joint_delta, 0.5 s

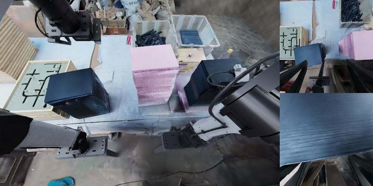R joints -61 84 53 -39 -23 -54, 206 -470 287, 49 -9 -87, -7 -100 6, 97. L joints -20 84 109 -88 -9 -18, 290 154 519, 46 0 -89, 0 -100 0, 97. Camera -66 -2 765, 50 -6 -86, -7 -100 3

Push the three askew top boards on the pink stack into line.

R442454537368447447501 L500500500500500500501
